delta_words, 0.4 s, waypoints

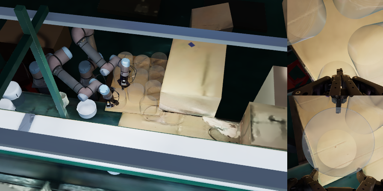R -285 2193 1491, 13 97 23, 86 1 -51, 88. L -197 2180 1637, -13 97 -22, 86 -1 -51, 0. Camera 2299, 0 81 58, 100 0 0

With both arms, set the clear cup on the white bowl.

R left 15 up 56 near 3 tipaway 0 close 1 L left 17 up 54 near 7 tipaway 0
